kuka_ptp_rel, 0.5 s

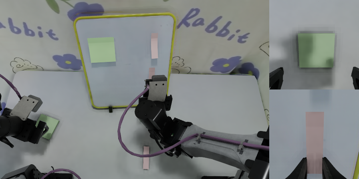R joints 57 99 39 28 47 26, 319 -47 127, 93 8 -36, 7 -100 -2, 18. L joints 21 62 34 -51 10 40, 184 352 85, 24 -9 -97, -32 -95 0, 89. Camera 53 7 728, 38 1 -92, 2 -100 0

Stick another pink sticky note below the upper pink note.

R: PTP_REL {A1 -0.45, A2 0.48, A3 -0.32, A4 3.35, A5 0.12, A6 -1.88}
R: GRIP(17.8)
L: GRIP(89.6)
